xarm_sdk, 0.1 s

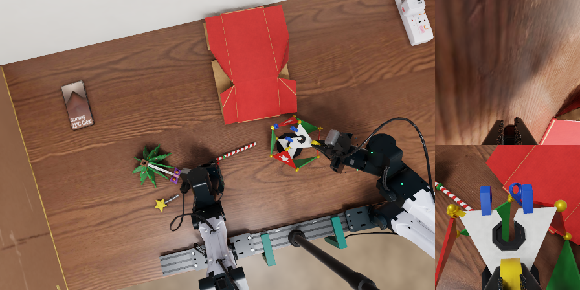R 255 -79 169, 55 67 -50, 77 -64 0, 10. L 280 217 32, 63 -27 -73, 77 8 63, 8. Camera 209 220 1043, 12 -3 -99, -23 -97 0
right.set_servo_cartesian([255.4, -79.1, 169.3, -179.8, -59.7, 50.4])
right.set_gripper_position(90)
left.set_servo_cartesian([279.6, 217.5, 32.0, 139.0, 14.9, 83.4])
left.set_gripper_position(70)

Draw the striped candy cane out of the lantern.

right.set_servo_cartesian([255.4, -79.2, 169.1, -179.6, -59.6, 50.2])
right.set_gripper_position(0)
left.set_servo_cartesian([276.2, 210.6, 20.4, 139.9, 17.3, 83.2])
left.set_gripper_position(0)
